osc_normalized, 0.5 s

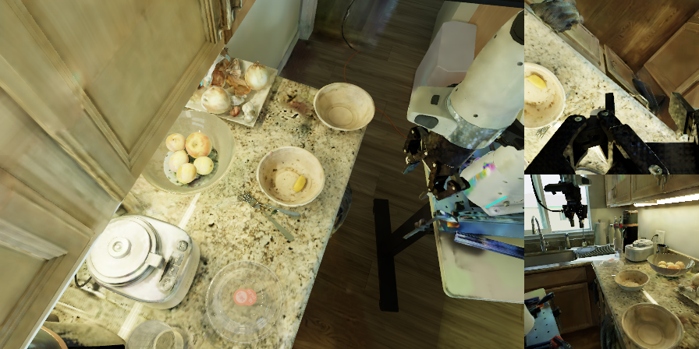R 339 161 367, 2 7 -100, -41 91 5, 56. Camera 622 471 961, 3 -45 -89, -100 -8 0

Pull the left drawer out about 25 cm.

[0.087, 0.223, -0.387, -0.110, -0.105, 0.319, 0.28]
